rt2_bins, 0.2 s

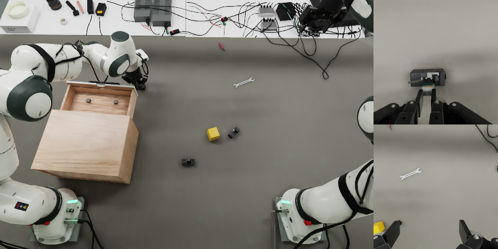R 611 -509 429, -3 3 -100, 4 -100 -3, 89. L 603 236 56, -1 0 -100, -12 -99 0, 16. Camera -54 -17 1074, 39 -1 -92, 0 -100 1

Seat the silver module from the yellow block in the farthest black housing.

0 128 128 128 128 128 128 0 128 128 128 128 128 128 255
